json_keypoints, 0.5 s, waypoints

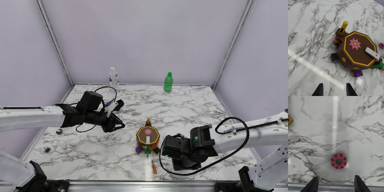R 96 -163 61, 25 1 -97, 5 -100 0, 45. L 247 105 133, 26 -74 -62, -83 -50 25, 34. Camera -174 1 659, 77 -1 -64, 0 -100 1
{"right": {"points": [65.3, -163.7, 176.7, 94.0, -130.3, 60.5, 97.4, -195.1, 60.8]}, "left": {"points": [216.0, 194.4, 207.3, 224.6, 91.9, 139.9, 269.4, 118.6, 126.5]}}

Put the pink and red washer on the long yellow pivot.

{"right": {"points": [64.2, -167.9, 174.1, 92.4, -134.3, 57.6, 96.2, -199.8, 58.2]}, "left": {"points": [216.3, 194.4, 207.2, 224.6, 91.9, 139.7, 269.6, 118.6, 126.3]}}
